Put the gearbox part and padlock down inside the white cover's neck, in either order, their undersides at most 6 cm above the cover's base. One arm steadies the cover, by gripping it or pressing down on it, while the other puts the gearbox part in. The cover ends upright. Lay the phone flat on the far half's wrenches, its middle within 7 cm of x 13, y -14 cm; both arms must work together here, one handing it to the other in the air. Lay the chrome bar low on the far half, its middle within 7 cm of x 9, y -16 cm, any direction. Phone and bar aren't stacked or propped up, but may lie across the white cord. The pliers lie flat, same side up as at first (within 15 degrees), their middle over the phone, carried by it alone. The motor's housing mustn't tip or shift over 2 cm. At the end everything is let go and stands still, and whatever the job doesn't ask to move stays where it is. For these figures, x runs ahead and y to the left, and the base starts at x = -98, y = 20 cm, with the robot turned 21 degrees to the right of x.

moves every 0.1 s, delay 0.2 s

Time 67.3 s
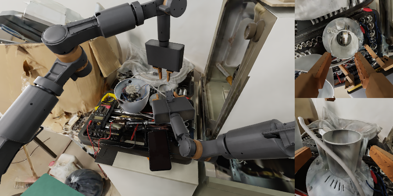C542 R508603373489517598599500511072e565536277 L507589381503600504583500445029e439533344 E524544

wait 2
R500503496500499500500e501500500
R503508486501497499500e505501501
R506515473502495499500e509503502
R507520459503493501500e511505503
R507522447502491504500e514507503
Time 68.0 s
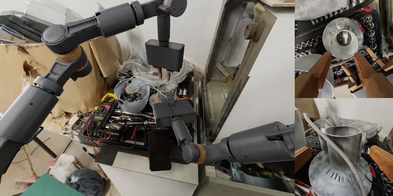C542 R509606366485515598599499516072e567536278 L507589381503600504583500445029e439533343 E524544

R507522436500488506500e516507503
R508517428499487510500e518508503
R509510425497488513500e518509503
R510503425494489516500e517508502
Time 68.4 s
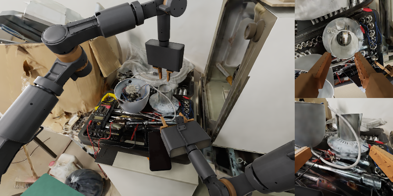C542 R512613340467509594594509532072e573538279 L507589381503600504583500445029e439533343 E524544

R510496433493491517500e516506501
R510491444493493515500e514506501
R508490459493495512500e511503500
R505494477495498508500e506502500
